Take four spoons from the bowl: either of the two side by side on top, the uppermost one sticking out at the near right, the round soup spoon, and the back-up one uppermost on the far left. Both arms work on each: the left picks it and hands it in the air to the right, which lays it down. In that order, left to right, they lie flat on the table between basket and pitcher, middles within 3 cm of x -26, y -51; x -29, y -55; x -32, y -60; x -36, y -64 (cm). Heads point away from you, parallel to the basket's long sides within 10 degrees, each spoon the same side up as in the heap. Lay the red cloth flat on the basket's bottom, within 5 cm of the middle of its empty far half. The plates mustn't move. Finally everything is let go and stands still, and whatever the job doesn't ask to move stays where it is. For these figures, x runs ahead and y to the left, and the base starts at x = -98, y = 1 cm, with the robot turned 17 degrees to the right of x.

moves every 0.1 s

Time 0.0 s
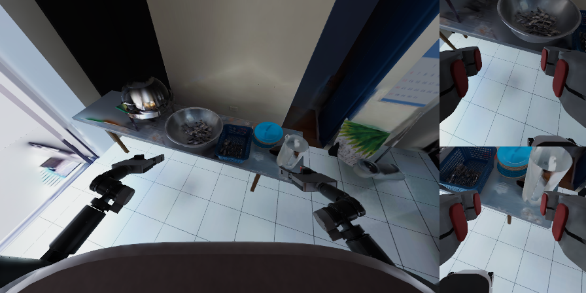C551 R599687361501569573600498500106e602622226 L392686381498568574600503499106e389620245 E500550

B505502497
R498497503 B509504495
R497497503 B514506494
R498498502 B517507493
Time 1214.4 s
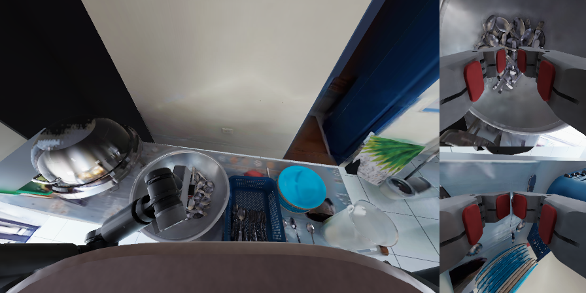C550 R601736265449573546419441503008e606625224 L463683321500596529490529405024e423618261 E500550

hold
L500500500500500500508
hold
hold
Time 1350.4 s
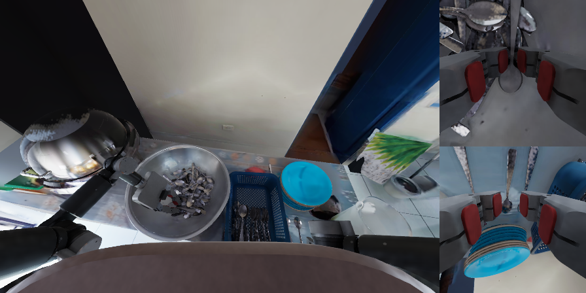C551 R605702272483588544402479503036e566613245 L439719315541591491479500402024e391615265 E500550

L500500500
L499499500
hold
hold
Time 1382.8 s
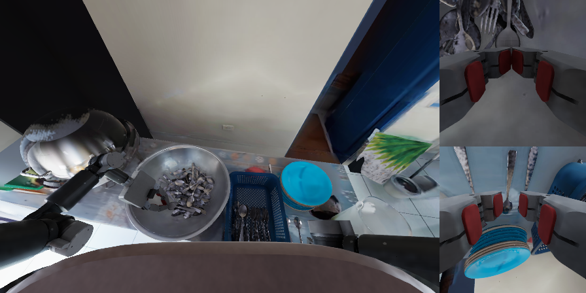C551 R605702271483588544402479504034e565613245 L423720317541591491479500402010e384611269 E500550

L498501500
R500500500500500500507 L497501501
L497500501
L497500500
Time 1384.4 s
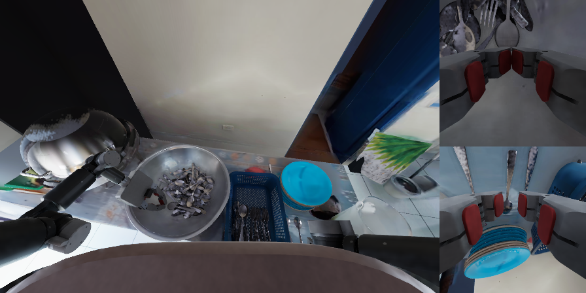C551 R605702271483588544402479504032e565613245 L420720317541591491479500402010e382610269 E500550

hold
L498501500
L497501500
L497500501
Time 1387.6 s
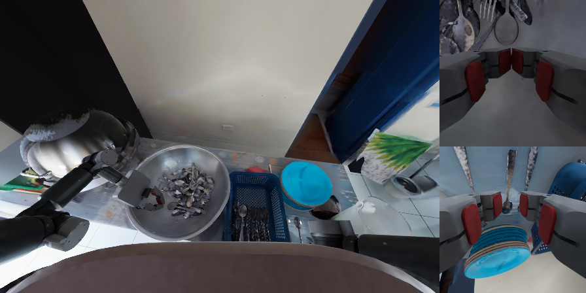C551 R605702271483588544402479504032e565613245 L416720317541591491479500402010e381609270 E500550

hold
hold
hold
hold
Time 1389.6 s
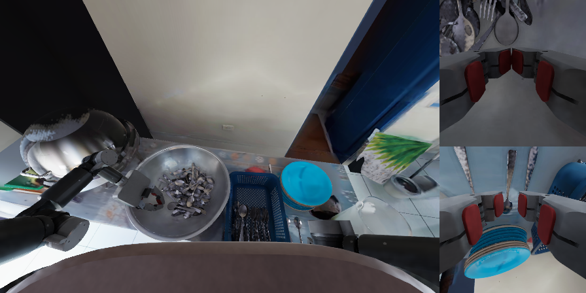C551 R605702271483588544402479504032e565613245 L416720317541591491479500402010e381609270 E500550

hold
hold
hold
hold
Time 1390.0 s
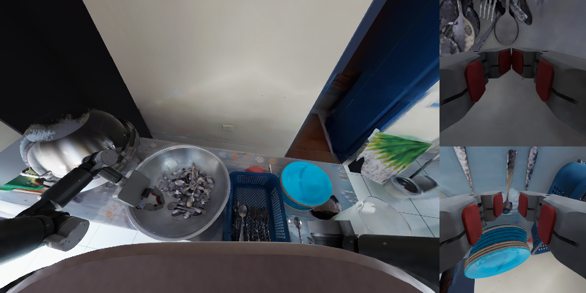C551 R605702271483588544402479504035e565613245 L416720317541591491479500402010e381609270 E500550

hold
hold
hold
R500501500500500500505
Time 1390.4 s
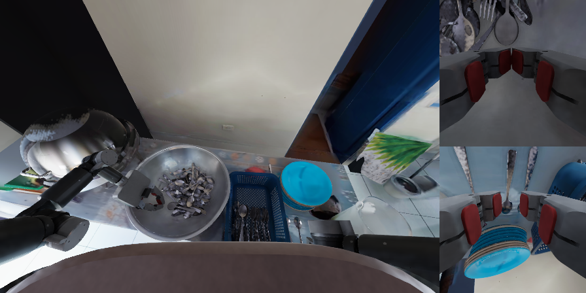C551 R605702271483588544402479504036e565613245 L416720317541591491479500402010e381609270 E500550

hold
hold
R500500500500500500505
hold
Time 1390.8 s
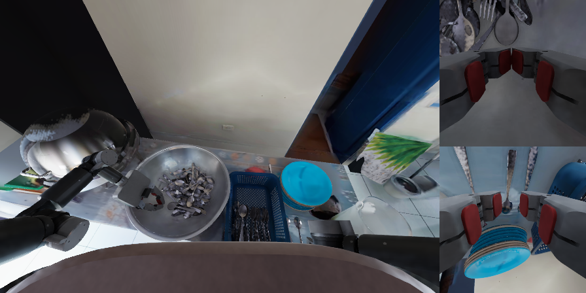C551 R605702271483588544402479504034e565613245 L416720317541591491479500402010e381609270 E500550

hold
L502494500500500500509
R500500500500500500505 L504488500500500500509
L508489499
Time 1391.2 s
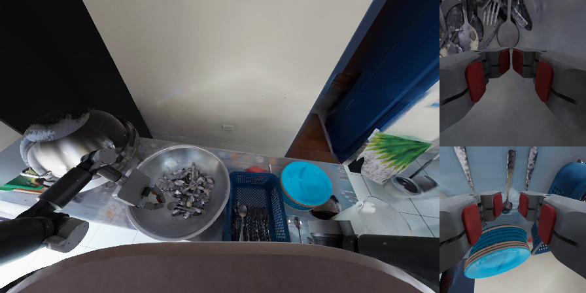C551 R605702271483588544402479504032e565613245 L418716318541591491479500402017e381610269 E500550

L511491498501500500505
R500501500500500500508 L513495497502500500500
L514498497503500499500
L514499497
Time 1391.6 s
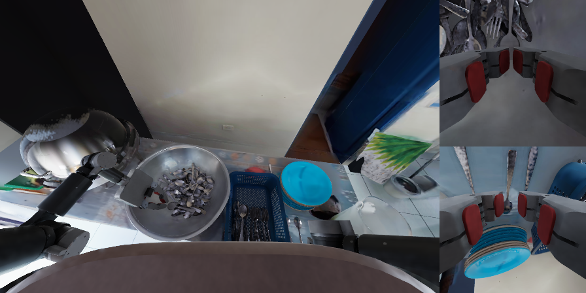C551 R605702271483588544402479504030e565613245 L423714317542591494479503402016e382613264 E500550

R500500500500500500506 L508500498
L508500498502500500500
L511500497
R500501500500500500506 L514500497502500499505
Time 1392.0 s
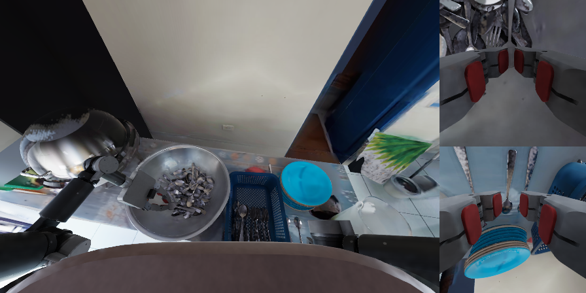C551 R605702271483588544402479504036e565613245 L427714316542591496479506402019e383616260 E500550

L511501497502500499500
L510500497
L510500498502500500500
L509500498
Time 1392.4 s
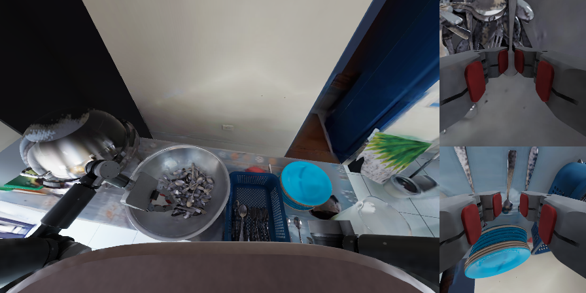C551 R605702271483588544402479504034e565613245 L432714315543590499479508403019e385618257 E500550

L507501498501500500500
L507501499
L506500499501500499500
L505500498
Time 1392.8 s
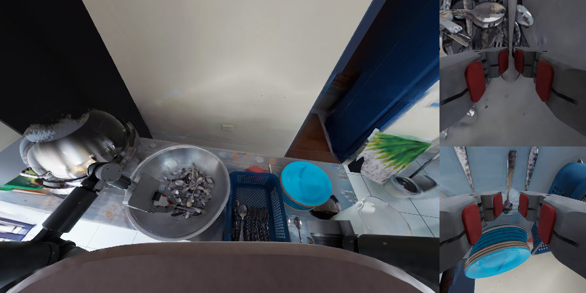C551 R605702271483588544402479504034e565613245 L434714315543590500479510403019e386620255 E500550

L504501498501499500500
R500500500500500500507 L505500499
L505500499501500500505
L504500499
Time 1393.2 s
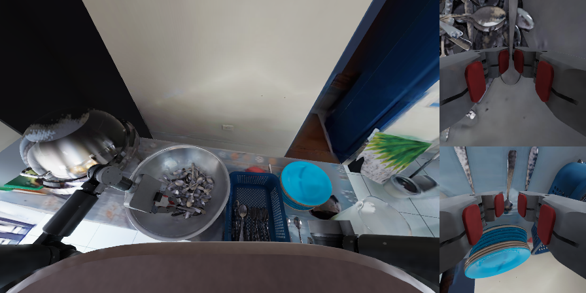C551 R605702271483588544402479504032e565613245 L436714314543590502479512403017e387621253 E500550

R500500500500500500505 L503501499
L503501499
L503500499
L503500499
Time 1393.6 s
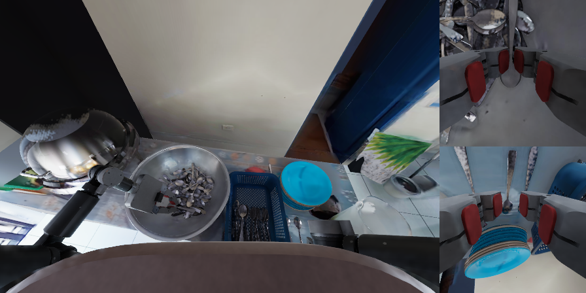C551 R605702271483588544402479504036e565613245 L437714314543590502479512403018e388621253 E500550

L503500500
L502501500501500500500
L502501500
L503501499
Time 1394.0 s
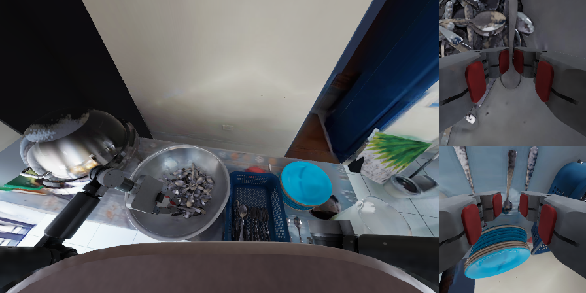C551 R605702271483588544402479504034e565613245 L438714314543590502479513403015e388622252 E500550

L503500499
L503500499
R500501500500500500505 L502500499501500500500
L502500499
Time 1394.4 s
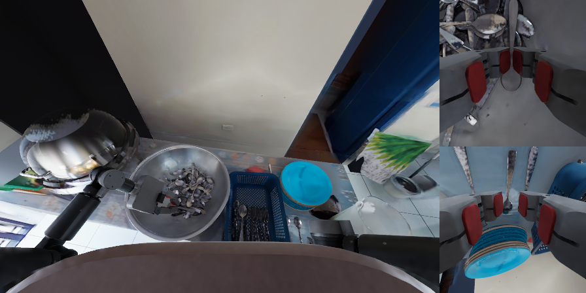C551 R605702271483588544402479504031e565613245 L439714314543590503479513403015e389622251 E500550

L502501499
R500500500500500500505 L501501500500500499505
hold
hold
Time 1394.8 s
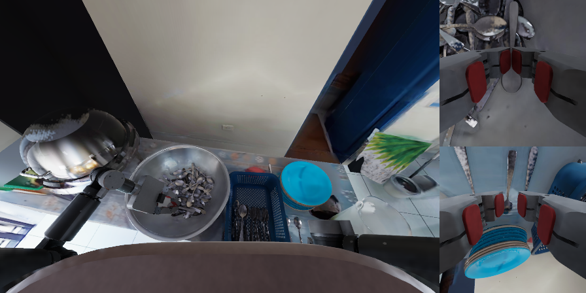C551 R605702271483588544402479504029e565613245 L440714314544590504479514403014e389622251 E500550

R500500500500500500505
hold
hold
hold
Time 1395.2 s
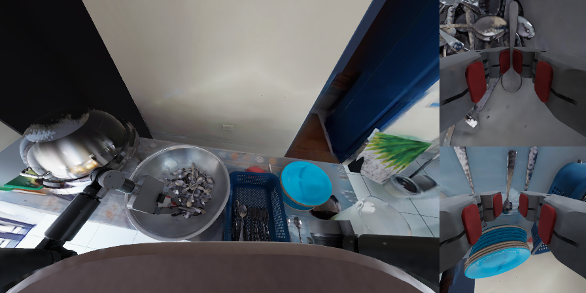C551 R605702271483588544402479504036e565613245 L440714314544590504479514403018e389622251 E500550

hold
hold
hold
hold
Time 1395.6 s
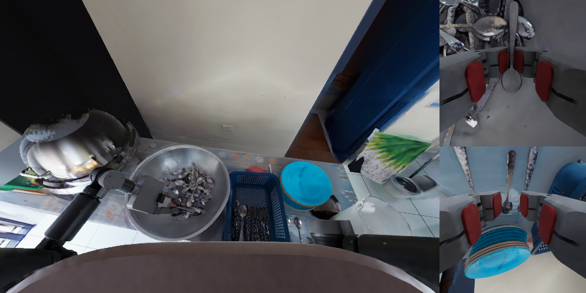C551 R605702271483588544402479504036e565613245 L440714314544590504479514403019e389622251 E500550

hold
hold
R500501500500500500505
L501500500500500500505
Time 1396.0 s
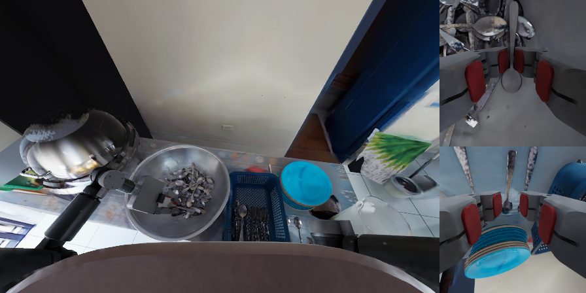C551 R605702271483588544402479504036e565613245 L440714314544590504479514403020e389622251 E500550

hold
hold
hold
hold
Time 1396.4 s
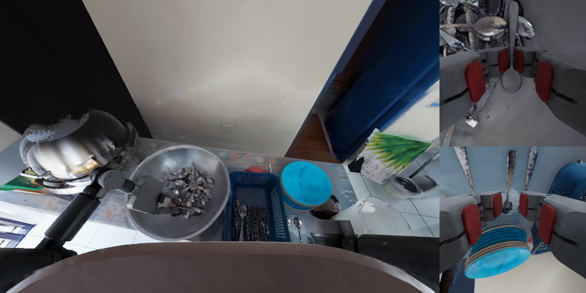C551 R605702271483588544402479504032e565613245 L440714314544590504479514403018e389622251 E500550

hold
R500500500500500500506
L500500500500500500505
hold
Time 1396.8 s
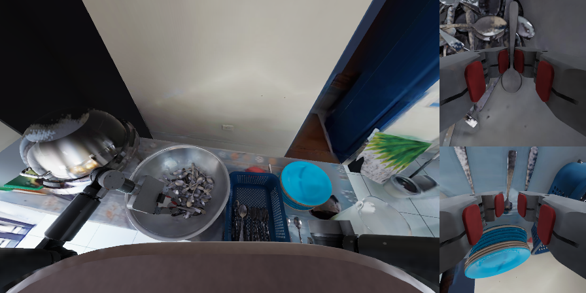C551 R605702271483588544402479504033e565613245 L440714314544590504479514403017e389622251 E500550

R500501500500500500505
hold
hold
hold
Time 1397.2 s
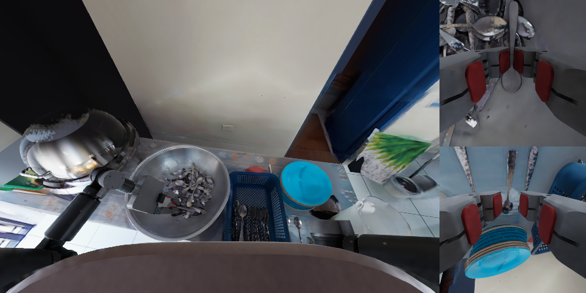C551 R605702271483588544402479504036e565613245 L440714314544590504479514403016e389622251 E500550

hold
L500501500500500500505
hold
hold
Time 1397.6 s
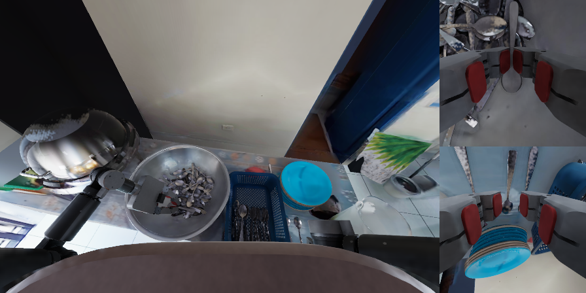C551 R605702271483588544402479504034e565613245 L440714314544590504479514403015e389622251 E500550

hold
L500500500500500500505
R500500500500500500505
hold
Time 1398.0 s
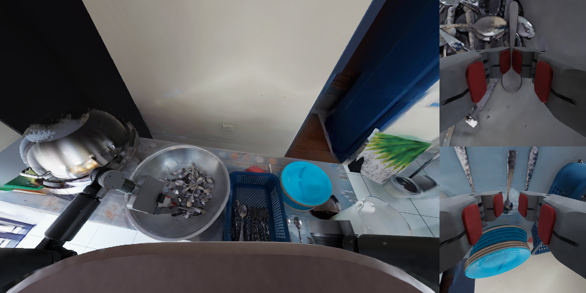C551 R605702271483588544402479504032e565613245 L440714314544590504479514403015e389622251 E500550

hold
R500500500500500500507
hold
hold
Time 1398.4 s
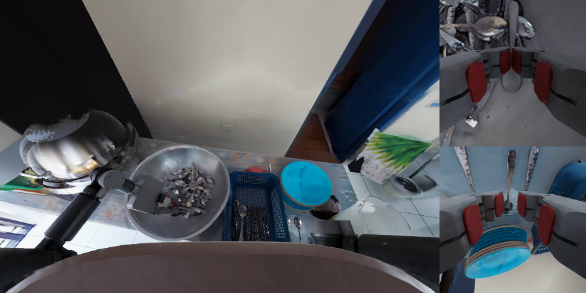C551 R605702271483588544402479504029e565613245 L440714314544590504479514403014e389622251 E500550

R500500500500500500506
hold
hold
hold
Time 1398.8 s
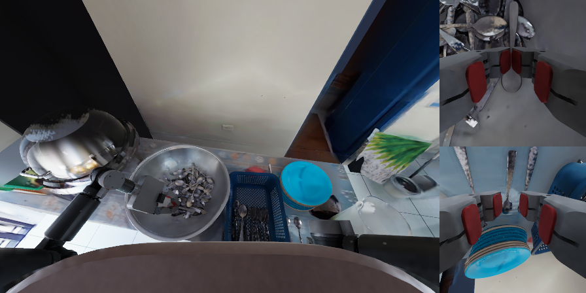C551 R605702271483588544402479504036e565613245 L440714314544590504479514403016e389622251 E500550

hold
hold
hold
R500501500500500500507
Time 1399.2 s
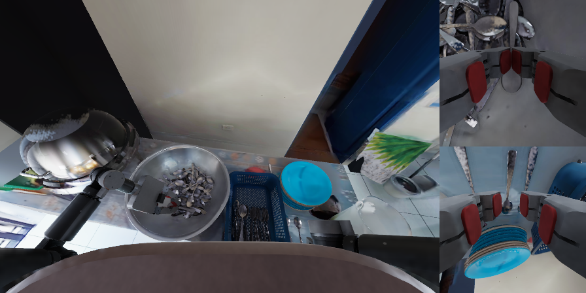C551 R605702271483588544402479504037e565613245 L440714314544590504479514403013e389622251 E500550

L499500500500500501506
L500500500
R500500500500500500505
hold
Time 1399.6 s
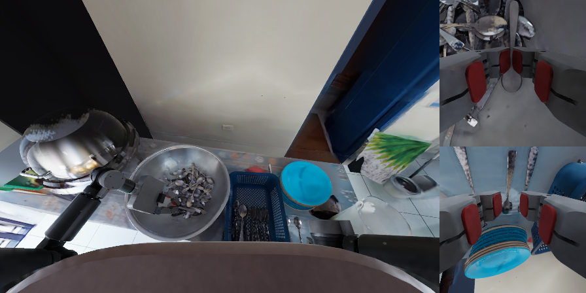C551 R605702271483588544402479504034e565613245 L440714314543590504479514403017e389622251 E500550

hold
hold
hold
hold
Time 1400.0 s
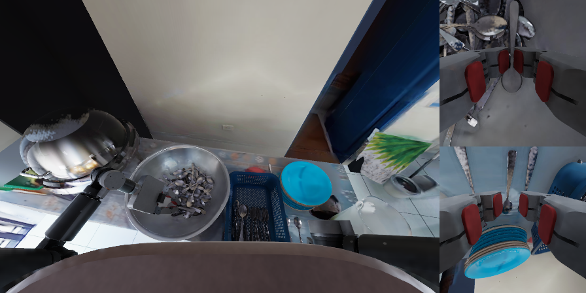C551 R605702271483588544402479504035e565613245 L440714314543590504479514403018e389622251 E500550

hold
R500501500500500500506
hold
hold
